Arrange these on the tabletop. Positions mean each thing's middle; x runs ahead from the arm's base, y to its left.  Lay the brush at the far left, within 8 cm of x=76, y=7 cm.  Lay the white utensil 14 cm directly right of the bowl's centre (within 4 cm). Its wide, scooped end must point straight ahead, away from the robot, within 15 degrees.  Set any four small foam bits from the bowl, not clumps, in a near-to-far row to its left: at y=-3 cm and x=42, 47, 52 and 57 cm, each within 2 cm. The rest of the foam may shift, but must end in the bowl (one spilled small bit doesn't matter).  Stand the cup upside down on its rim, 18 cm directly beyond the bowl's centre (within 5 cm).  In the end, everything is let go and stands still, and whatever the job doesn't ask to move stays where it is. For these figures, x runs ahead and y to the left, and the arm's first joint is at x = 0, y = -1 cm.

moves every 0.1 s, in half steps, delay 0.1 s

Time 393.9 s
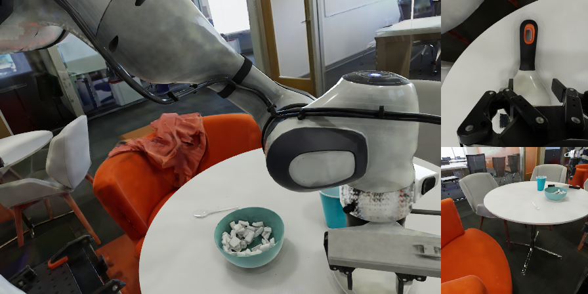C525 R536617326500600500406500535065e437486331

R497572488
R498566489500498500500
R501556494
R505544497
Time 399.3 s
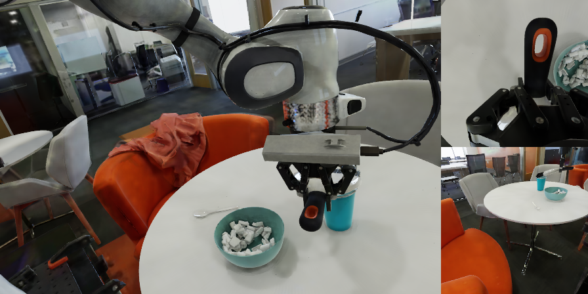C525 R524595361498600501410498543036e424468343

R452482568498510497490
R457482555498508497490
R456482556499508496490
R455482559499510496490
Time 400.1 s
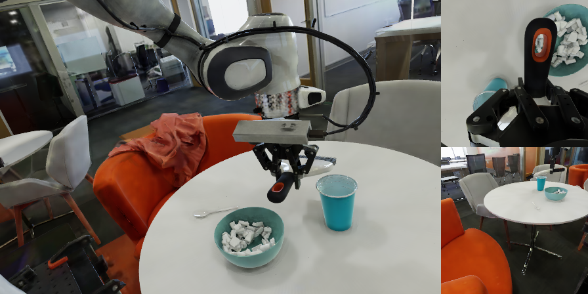C525 R515595382498600500413498548036e420466350

R455484566499510496490
R461484550499508496490
R461484553499508496490
R460482555498510497490
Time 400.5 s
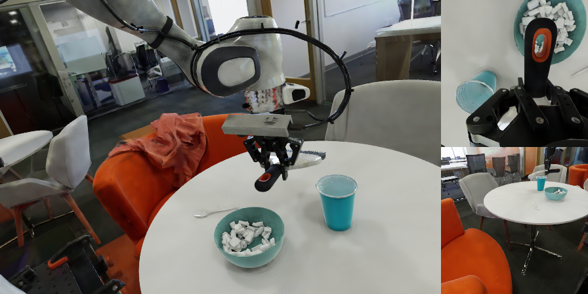C525 R511595393498600500414498551036e419466354

R458482566498512497490
R463484553498508497490
R463484556499508496490
R467484558501510497490
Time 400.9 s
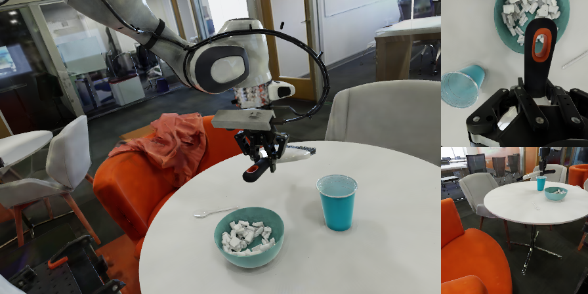C525 R506595404498600500416499555036e417466357

R465486566499510496490
R472486552499508496490
R474486558498508497490
R475488564498510497490
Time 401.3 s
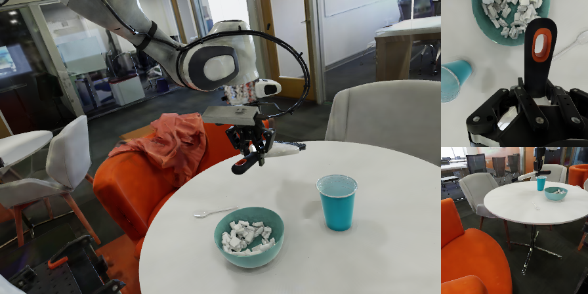C525 R499594415498600500418499558036e414466361

R475490574498510497490
R481492558499508498490
R480496561499508498490
R479496562497510499490
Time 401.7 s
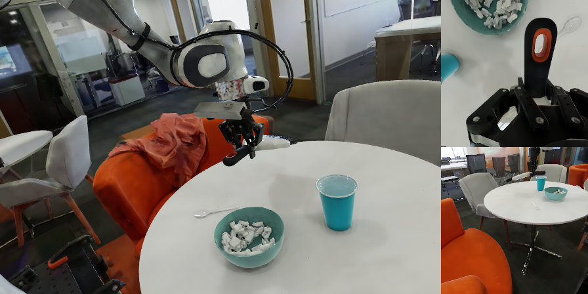C525 R495594426500600501420499560036e413467365

R475494572497510499490
R479494559497508499490
R478498560496508501490
R477502563496510501490
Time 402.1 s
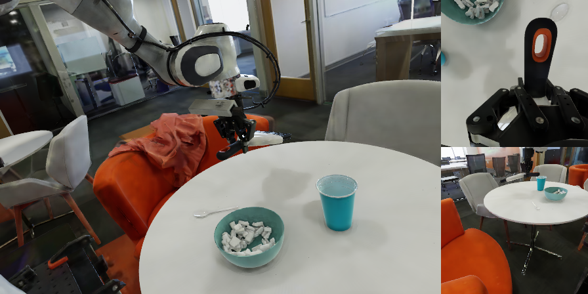C525 R491594437500600502422499563036e412469369

R475504572496510501490
R480502557496508501490
R480518554496508501490
R484532552496508501490
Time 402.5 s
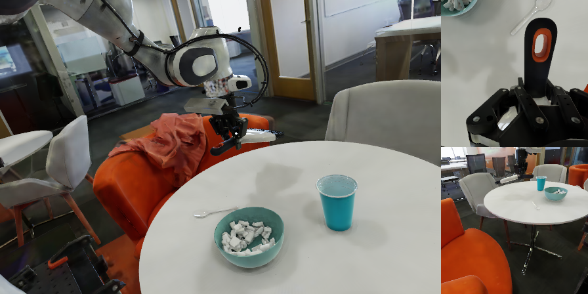C525 R486596449500600502425499566036e411473375

R483546557496508501490
R488538544496508501490
R495550532496506501490
R502562521496504498490
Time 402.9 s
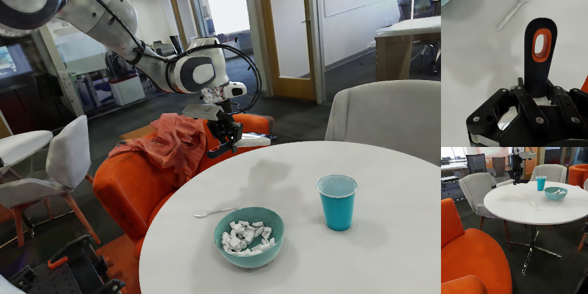C525 R483602456499600501426498568036e412478379

R506576516
R508562512
R511568509
R513572508
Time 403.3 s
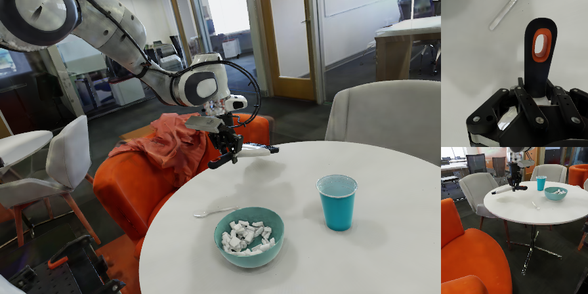C525 R481613457498600500427499568036e414485383

R514574507
R514560507
R514552507
R514542507
